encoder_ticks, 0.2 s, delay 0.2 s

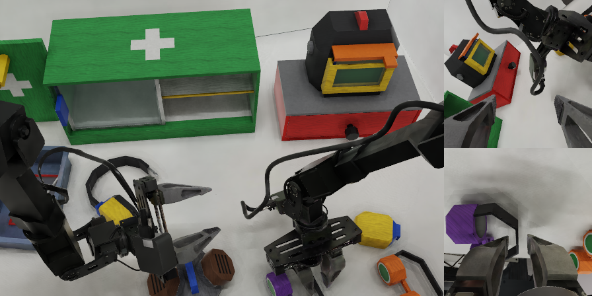R joints 42 24 40 12 50 16, 138 -119 32, -40 -14 -90, 31 -95 1, 25. L joints -17 18 71 50 -79 45, 220 57 168, 36 -91 -19, -70 -13 -71, 58. Camera -104 59 826, 55 -4 -83, -7 -100 0
2525,2320,2503,2181,2620,2233,25,1856,2247,2861,2618,1146,2559,58

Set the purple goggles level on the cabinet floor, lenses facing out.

2529,2334,2514,2189,2593,2222,24,1856,2247,2861,2618,1146,2559,59
